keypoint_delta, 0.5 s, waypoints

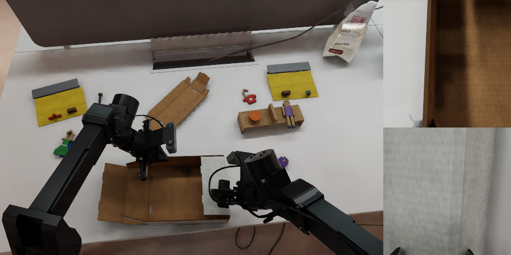R 78 684 195, -50 83 23, 86 51 3, 44. L -76 700 305, 60 80 -2, 3 -5 -100, 2. Camera 756, 0 87 50, 100 0 0

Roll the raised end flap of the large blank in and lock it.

R469505500574547506566504504 L503509496492505500491506491
